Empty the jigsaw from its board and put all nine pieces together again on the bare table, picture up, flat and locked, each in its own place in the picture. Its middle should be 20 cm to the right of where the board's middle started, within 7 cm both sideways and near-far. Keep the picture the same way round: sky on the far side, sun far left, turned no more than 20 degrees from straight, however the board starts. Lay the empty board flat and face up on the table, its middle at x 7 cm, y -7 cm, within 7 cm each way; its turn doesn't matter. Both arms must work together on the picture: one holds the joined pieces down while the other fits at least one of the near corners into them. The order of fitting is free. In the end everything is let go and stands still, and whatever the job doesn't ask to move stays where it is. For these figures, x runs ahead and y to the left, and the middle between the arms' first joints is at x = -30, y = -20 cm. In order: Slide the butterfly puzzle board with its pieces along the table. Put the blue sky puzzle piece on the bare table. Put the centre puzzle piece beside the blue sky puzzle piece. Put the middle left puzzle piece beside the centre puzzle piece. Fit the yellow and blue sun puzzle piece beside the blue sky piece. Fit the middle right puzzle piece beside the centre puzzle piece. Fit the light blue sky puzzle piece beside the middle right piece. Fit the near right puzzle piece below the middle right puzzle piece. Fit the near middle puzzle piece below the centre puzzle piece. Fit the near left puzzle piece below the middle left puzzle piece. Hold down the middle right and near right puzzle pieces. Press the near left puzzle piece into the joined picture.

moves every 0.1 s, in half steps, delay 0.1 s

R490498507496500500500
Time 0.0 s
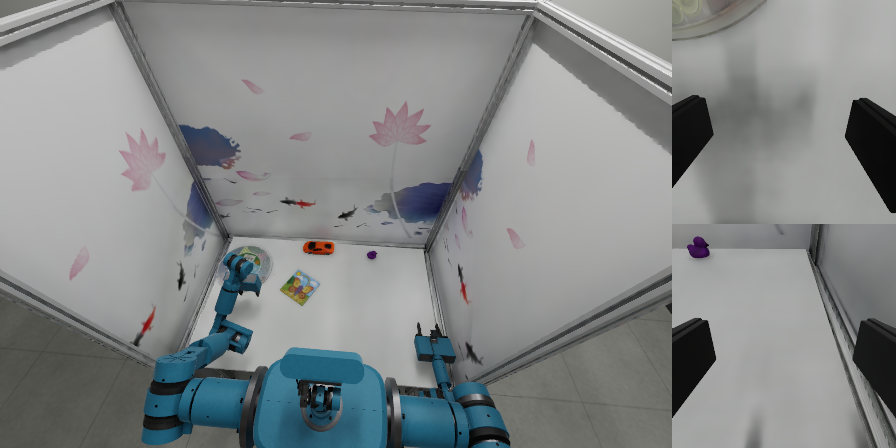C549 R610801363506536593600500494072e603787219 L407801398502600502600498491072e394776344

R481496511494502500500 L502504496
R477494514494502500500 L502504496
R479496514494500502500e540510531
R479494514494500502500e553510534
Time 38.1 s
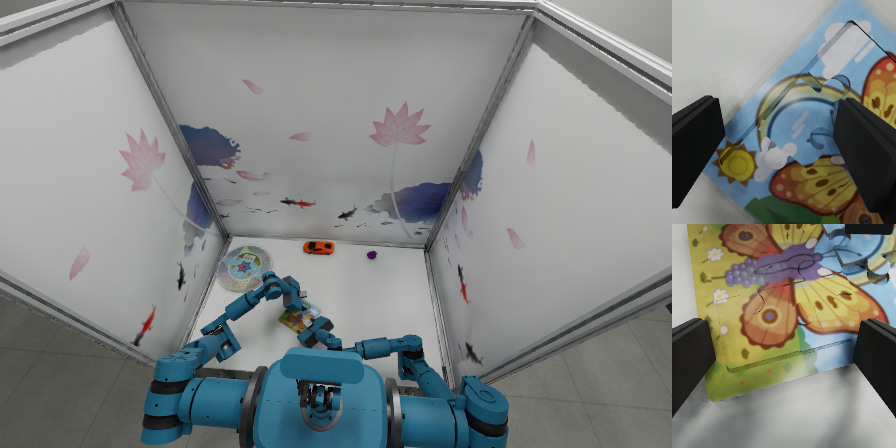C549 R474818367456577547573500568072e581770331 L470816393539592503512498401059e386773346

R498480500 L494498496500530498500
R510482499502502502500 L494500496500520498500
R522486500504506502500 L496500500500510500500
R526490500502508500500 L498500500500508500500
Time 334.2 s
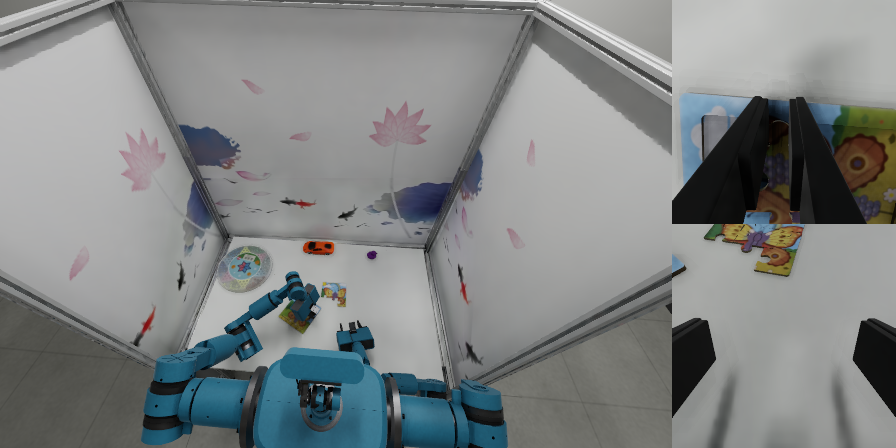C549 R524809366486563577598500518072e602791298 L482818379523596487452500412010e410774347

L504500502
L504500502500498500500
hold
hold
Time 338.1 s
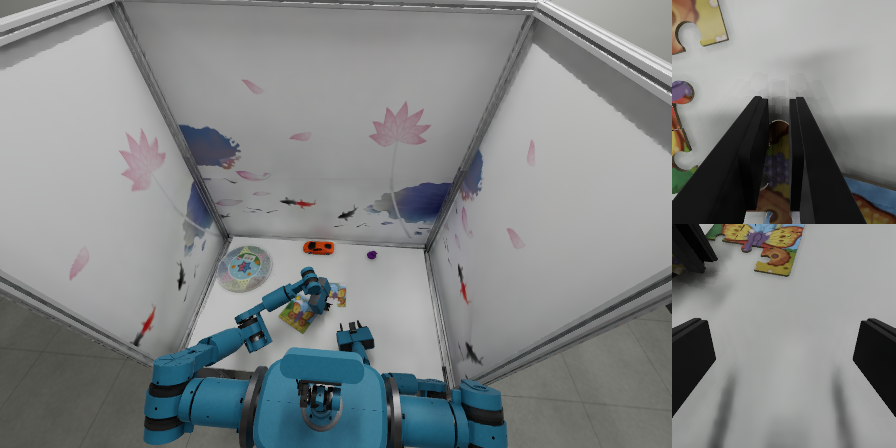C549 R524809366486563577598500518072e602791298 L499818389525596492470500405010e420766353

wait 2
L500504500
L498508498
L498508498
L498508498
L498504498
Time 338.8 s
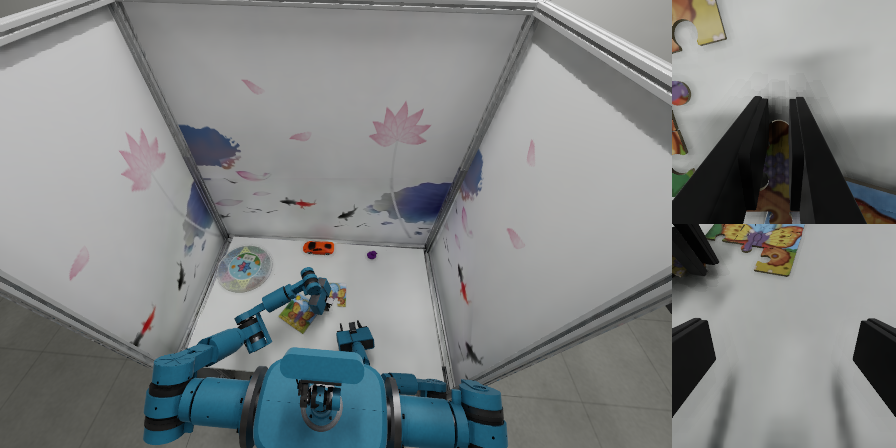C549 R524809366486563577598500518072e602791298 L499819388526596492471500404010e420766353

L500502500500500500509
L500502500500500500508
hold
hold
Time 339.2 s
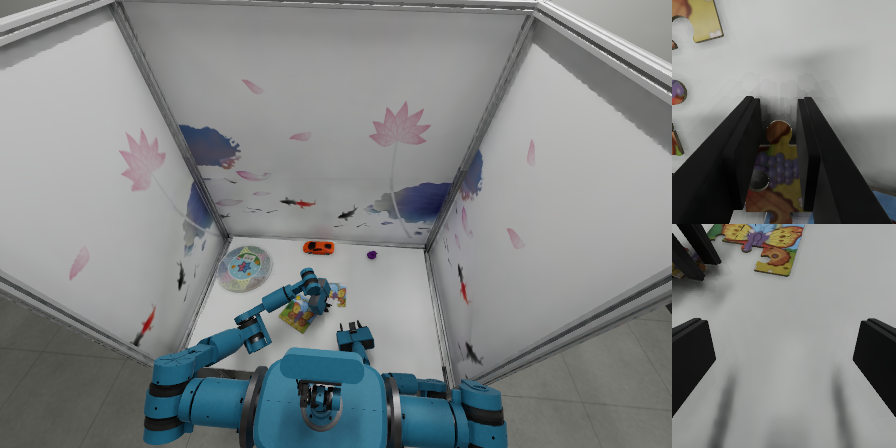C549 R524809366486563577598500518072e602791298 L498819388526596492471500404018e420767353

hold
hold
L502488500500500500525
L504476500500500500525
L504482500500500500514
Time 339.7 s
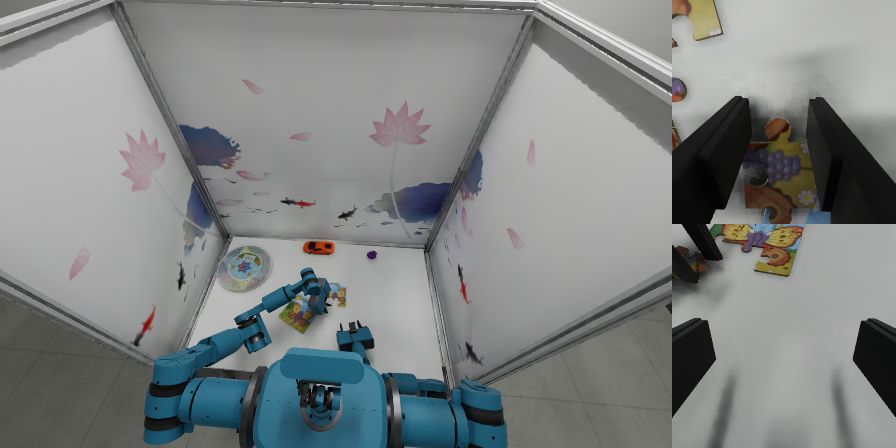C549 R524809366486563577598500518072e602791298 L498817388525597493471500404043e420766353

L502494500
hold
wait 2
L496498502
L494496502
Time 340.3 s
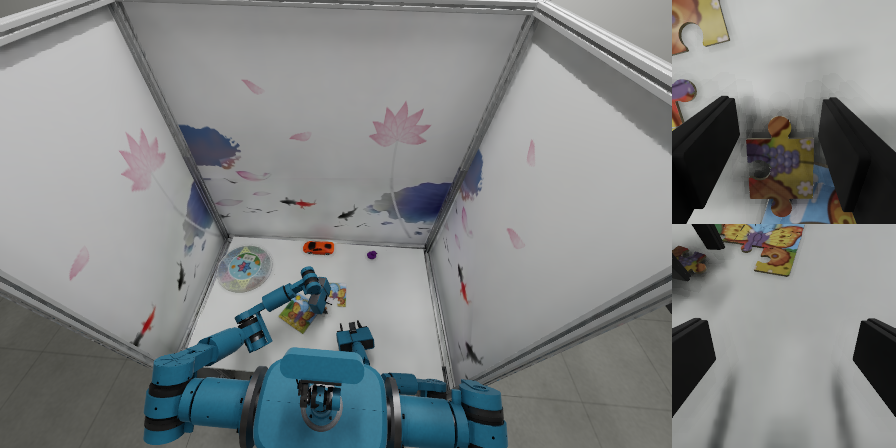C549 R524809366486563577598500518072e602791298 L498817388525597492471500404043e420766353

L494496502
L492498503
L494498502
L494498502
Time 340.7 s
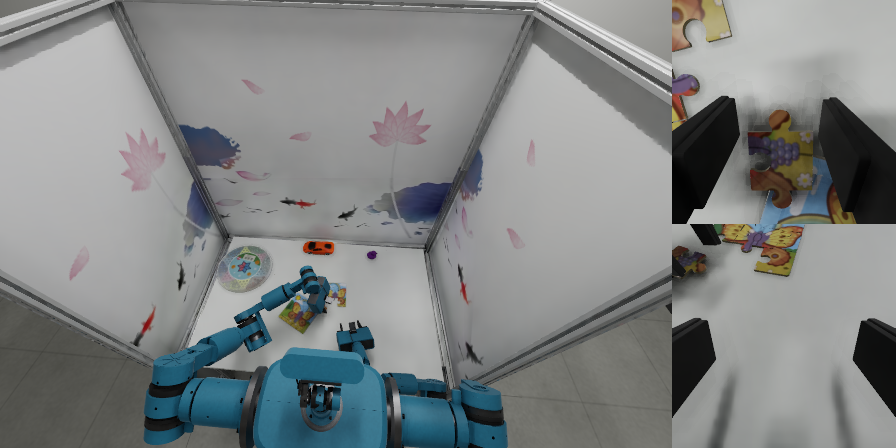C549 R524809366486563577598500518072e602791298 L497816389525596492471500404043e420765354

L496498500
hold
L500502500
L502504500
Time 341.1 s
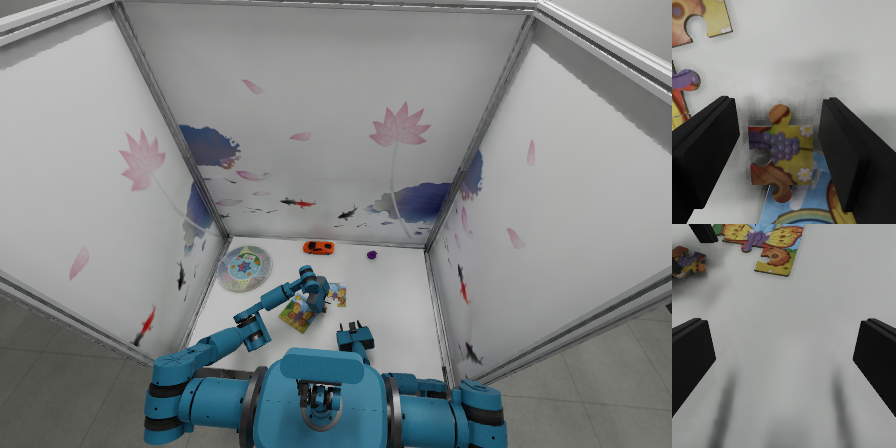C549 R524809366486563577598500518072e602791298 L497816389525596492471500404043e419766354

L502502500
L502504498
L504504498
L502504498
L502504500
L504504500
L504504498
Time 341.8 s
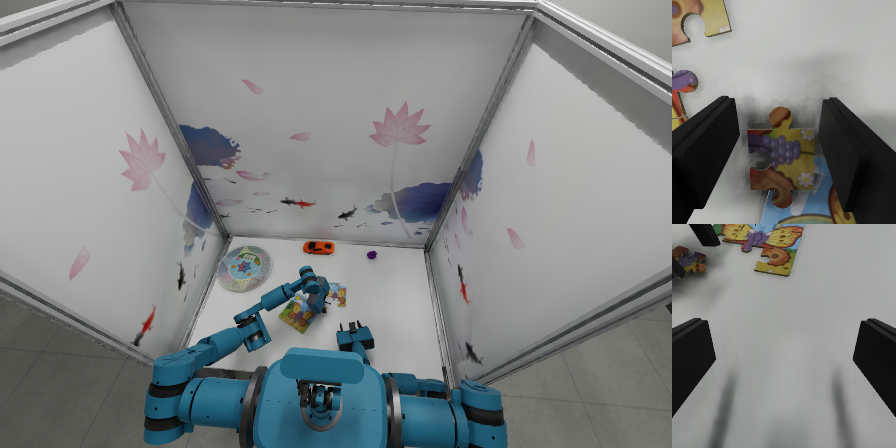C549 R524809366486563577598500518072e602791298 L497817389525596492471500404043e419766353

hold
hold
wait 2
L500504500500502500473
L500504500500502500473
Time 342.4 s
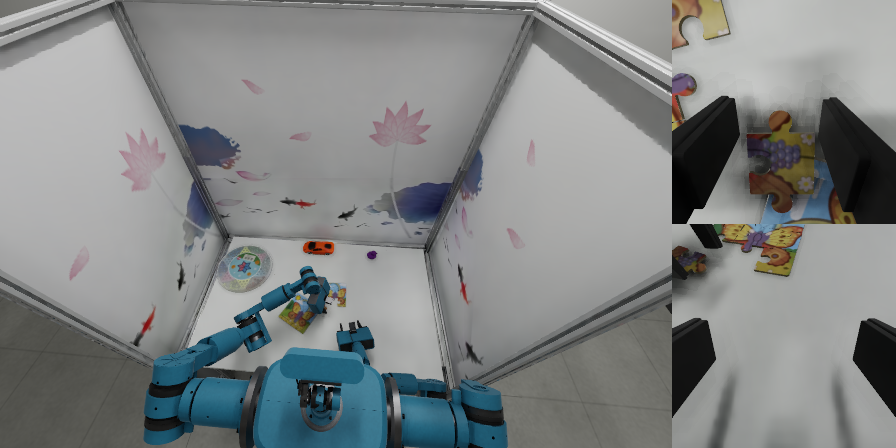C549 R524809366486563577598500518072e602791298 L497817389525596492470500405031e420766353

L500504500500500500484
L500504500
L502504498
L502504500
